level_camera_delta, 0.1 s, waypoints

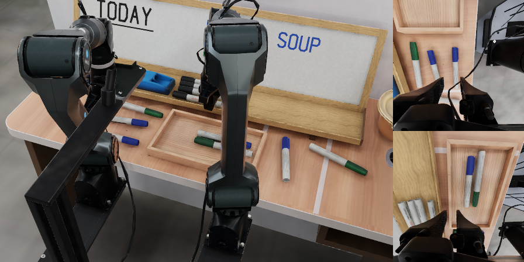R 36 679 833, -9 100 1, -34 -2 -94, 22. L -210 682 798, -1 100 0, -34 0 -94, 36. Camera 765, 0 68 73, 100 0 0

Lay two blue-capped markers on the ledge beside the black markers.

R520496467500500498499 L500501500499500501501
